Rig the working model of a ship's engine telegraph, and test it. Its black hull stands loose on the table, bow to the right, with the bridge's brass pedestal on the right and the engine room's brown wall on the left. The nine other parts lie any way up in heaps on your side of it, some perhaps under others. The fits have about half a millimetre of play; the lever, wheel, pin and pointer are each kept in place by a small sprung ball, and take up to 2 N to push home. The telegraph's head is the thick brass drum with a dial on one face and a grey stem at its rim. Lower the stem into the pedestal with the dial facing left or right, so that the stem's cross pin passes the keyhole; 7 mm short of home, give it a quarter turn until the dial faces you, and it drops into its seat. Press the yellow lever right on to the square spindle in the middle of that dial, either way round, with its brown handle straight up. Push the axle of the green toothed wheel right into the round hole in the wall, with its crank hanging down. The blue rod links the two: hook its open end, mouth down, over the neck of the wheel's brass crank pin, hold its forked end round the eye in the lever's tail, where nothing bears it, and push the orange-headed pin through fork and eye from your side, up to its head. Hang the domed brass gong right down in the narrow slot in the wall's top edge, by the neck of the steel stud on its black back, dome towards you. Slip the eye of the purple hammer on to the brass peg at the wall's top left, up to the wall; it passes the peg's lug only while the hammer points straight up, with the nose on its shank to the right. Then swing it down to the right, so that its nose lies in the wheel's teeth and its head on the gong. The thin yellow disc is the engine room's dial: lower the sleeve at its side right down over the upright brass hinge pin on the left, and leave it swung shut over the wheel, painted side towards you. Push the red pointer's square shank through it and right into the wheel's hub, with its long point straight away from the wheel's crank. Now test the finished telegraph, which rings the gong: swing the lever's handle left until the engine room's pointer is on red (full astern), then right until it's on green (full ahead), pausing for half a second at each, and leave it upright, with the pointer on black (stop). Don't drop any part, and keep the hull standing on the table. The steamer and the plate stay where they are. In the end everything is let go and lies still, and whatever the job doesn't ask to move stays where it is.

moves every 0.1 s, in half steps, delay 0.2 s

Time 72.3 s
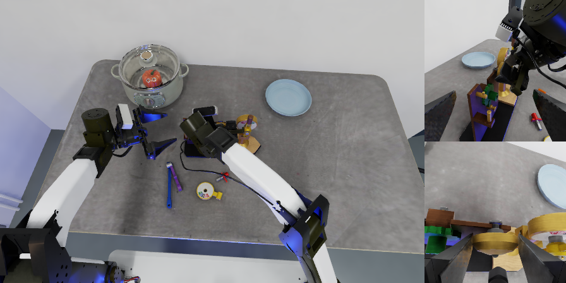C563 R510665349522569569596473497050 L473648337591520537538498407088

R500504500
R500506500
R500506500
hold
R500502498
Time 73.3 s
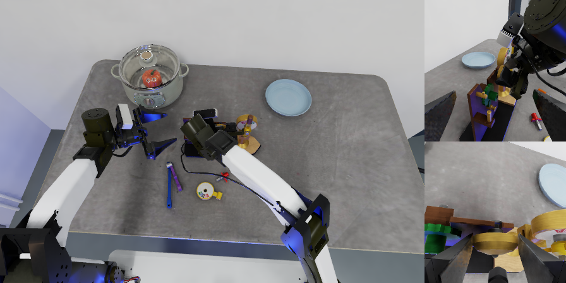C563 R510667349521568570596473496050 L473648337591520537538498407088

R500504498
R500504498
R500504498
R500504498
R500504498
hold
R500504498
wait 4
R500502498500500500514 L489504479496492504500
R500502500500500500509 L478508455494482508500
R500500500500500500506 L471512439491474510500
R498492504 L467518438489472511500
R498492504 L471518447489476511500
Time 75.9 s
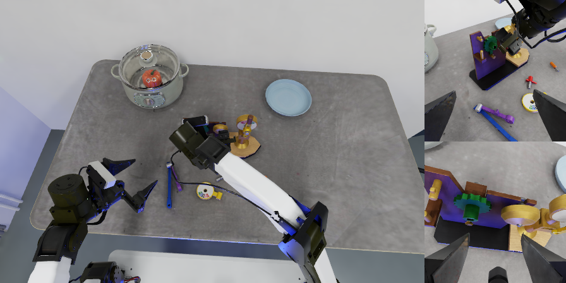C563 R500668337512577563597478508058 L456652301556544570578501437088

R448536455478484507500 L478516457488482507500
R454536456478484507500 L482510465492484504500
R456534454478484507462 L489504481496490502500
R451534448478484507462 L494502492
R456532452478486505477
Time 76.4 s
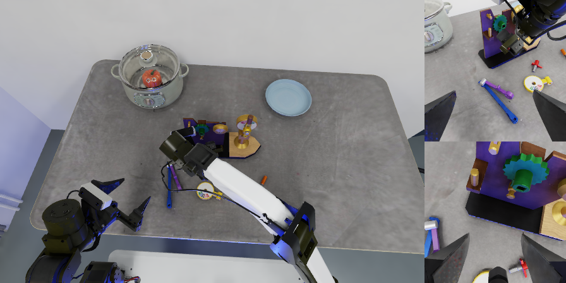C563 R489677328500587550596487523044 L452655292545552573585501447088

R457532448478486505494
R457532442476484507500
R461528446478486507500
R468532456480488505500
R474532467484490503500
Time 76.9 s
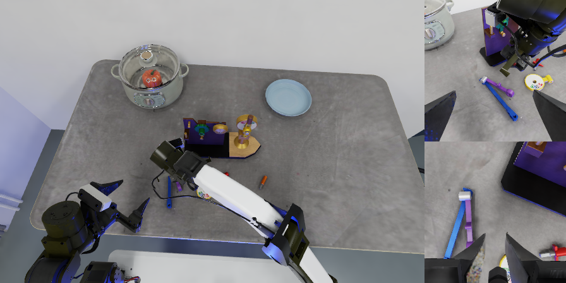C563 R479684316491594534594497535021 L451655291544552573585501448088

R479530475488492503500
R483524479492492502500
R485516485494494502500
R490516491
R494516496
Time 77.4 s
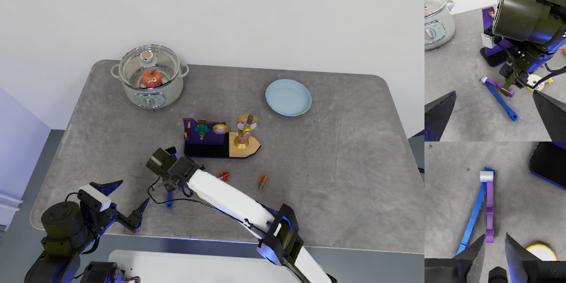C563 R474690311487596525592502539021 L451654291544552573585501448088

R494516500
R496518502
R498520502
R498518502
R498512502
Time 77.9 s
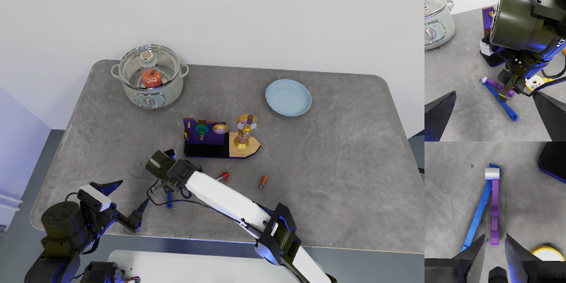C563 R473693311487596525592502540021 L451654291544552573585501448088

R498506500
hold
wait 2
R496516502
R494530508502498500500
R495536510
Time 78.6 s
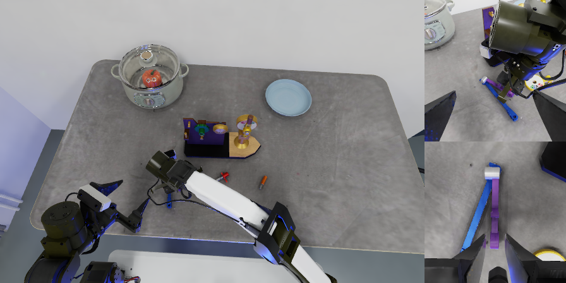C563 R473696312487596525592502540021 L451654291544552573585501448088

R495534510
R497526510
R498522508
R498516506
R498514504
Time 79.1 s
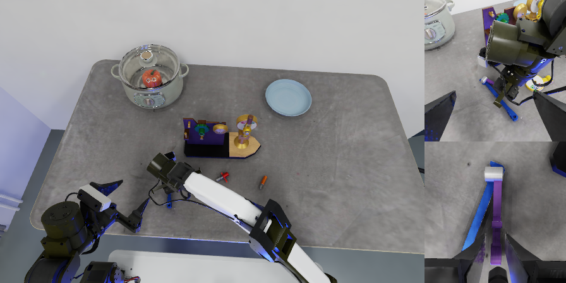C563 R472702313486596525591502541021 L451654291544552573585501448088

R500508502
hold
R502502500500500500479
R502502500500500500479
R502502500500500500489
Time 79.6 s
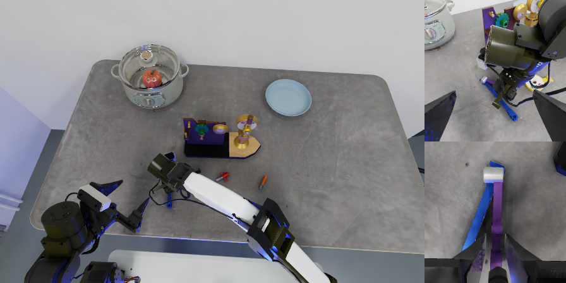C563 R472704314486596525591502541011 L451654291544552573585501448088

R502500500500500500490
R502500500500500500490
hold
hold
R502496500
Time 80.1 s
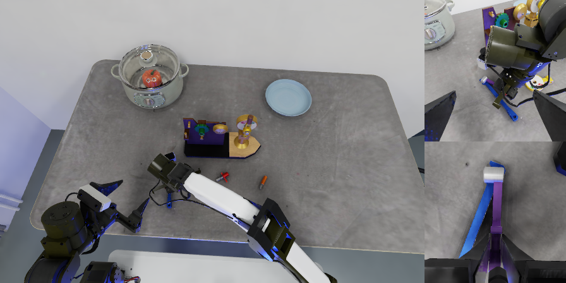C563 R472704314486596525591503541011 L451654291544552573585501448088

R502494500
R502484500
R500474500
R498460500
R498454500
R498448498
R498444498
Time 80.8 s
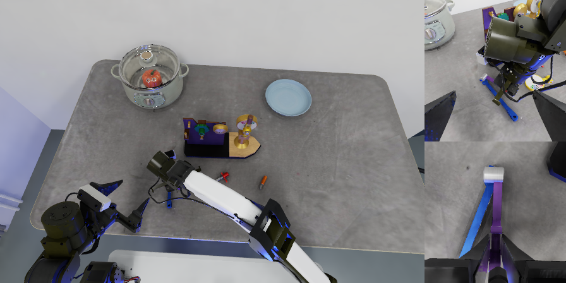C563 R472699314487596525591502540011 L451654291544552573585501448088

R500452496
R500464494
R500482494
R500494496
R498498496
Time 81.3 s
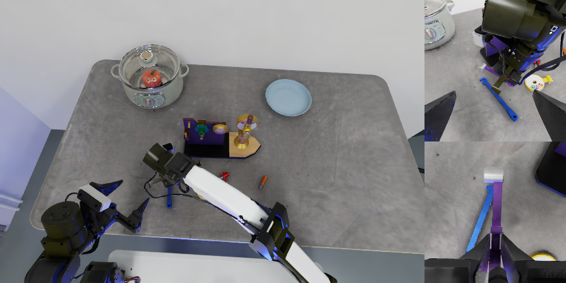C563 R472689314486596525591503540011 L451654291544552573585501448088

R496498496
R496498496
R496498498
R496498500
hold
hold
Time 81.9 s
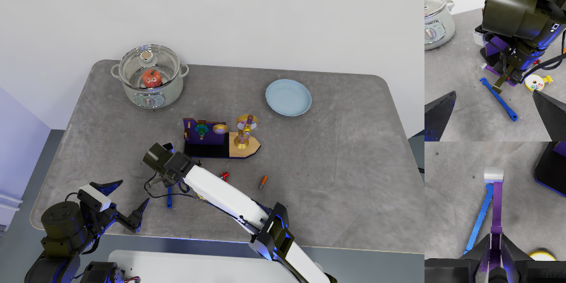C563 R472689314486596525592503540011 L451654291544552573585501448088

hold
hold
R518486501508492508490
R534470502517484515490
R534444508527480527492
R535436516530478533492
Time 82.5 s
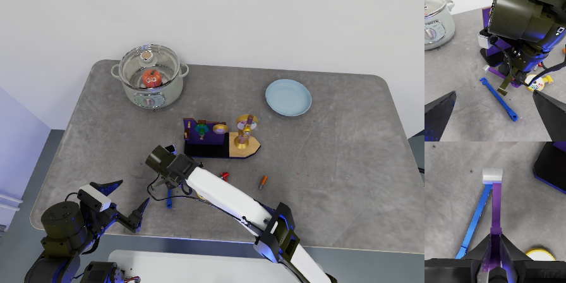C563 R478687312481594529589503546009 L451654291544552573585501448088

R537442514530476531492 L521494511500498492460
R537444512529474529492 L541486520497498486460
R531448510527476527492 L554482531495494478460
R526450509523478525492 L558480535495490474465
R522456505519480521492 L558476535497488474478
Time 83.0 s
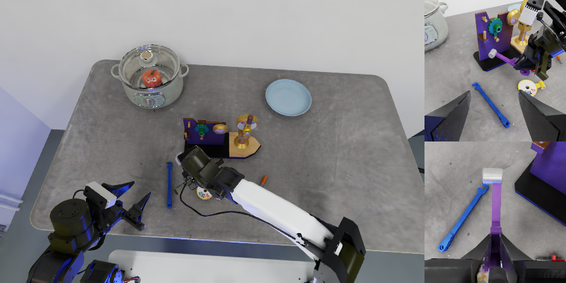C563 R488676314460582541579509560009 L459653294549550571584494447042

R524456505521480521492 L560474533497488472492
R526454503521480523492 L562474533496488470500
R522456505519482521492 L556476529497490472500
R524452503521482521492 L557476527497490472500
R530452500523480523492 L563476527496490468500
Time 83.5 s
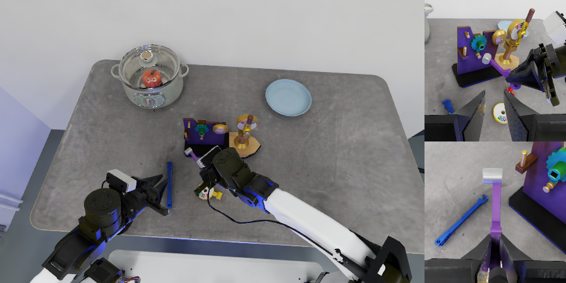C563 R496668315443569545570510571009 L474649300555543572583473452020

R524456501521482519492 L553480523497492472500
R526452501521480521492 L553478521497490472500
R530452498523478521492 L561478519496490470500
R526456499521480519492 L549482518497492474500
R518460497519482517492 L541486518497492478500
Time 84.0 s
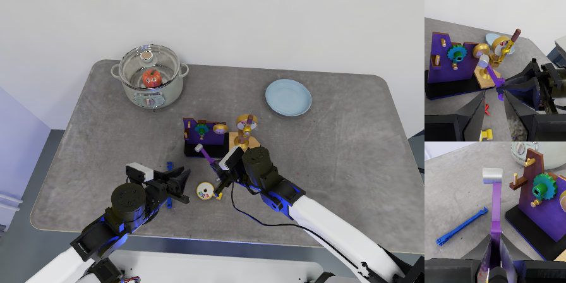C563 R505660315428552546558508581009 L490646304561533572577452457020

R516466495515484515492 L539490516499492480500
R516468497515486513492 L535492514499494482500
R512470495513488511492 L527492513499494486500
R506476496510490509492 L518496509500496492500
R502482494506494506492 L513498511500496496500
